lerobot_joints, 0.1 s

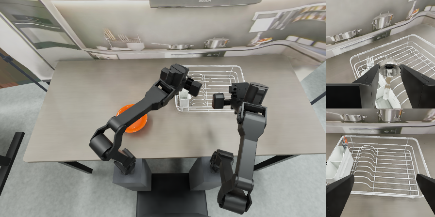R joints -18 46 56 -46 -16 -12, 258 -255 265, 83 2 -56, 3 -100 1, 86. L joints -43 85 70 -12 -10 -5, 357 -70 267, 77 -47 -43, -53 -85 0, 25. Camera -163 26 909, 48 2 -88, -1 -100 -2
{"right_j1.pos": -17.8, "right_j2.pos": 46.0, "right_j3.pos": 55.7, "right_j4.pos": -45.7, "right_j5.pos": -15.8, "right_j6.pos": -11.6, "right_grip.pos": 100, "left_j1.pos": -43.1, "left_j2.pos": 84.6, "left_j3.pos": 70.3, "left_j4.pos": -11.9, "left_j5.pos": -10.3, "left_j6.pos": -5.0, "left_grip.pos": 30}

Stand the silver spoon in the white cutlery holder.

{"right_j1.pos": -17.8, "right_j2.pos": 46.0, "right_j3.pos": 55.7, "right_j4.pos": -45.7, "right_j5.pos": -15.8, "right_j6.pos": -11.6, "right_grip.pos": 99, "left_j1.pos": -43.5, "left_j2.pos": 84.0, "left_j3.pos": 67.2, "left_j4.pos": -8.5, "left_j5.pos": -10.8, "left_j6.pos": -4.7, "left_grip.pos": 23}
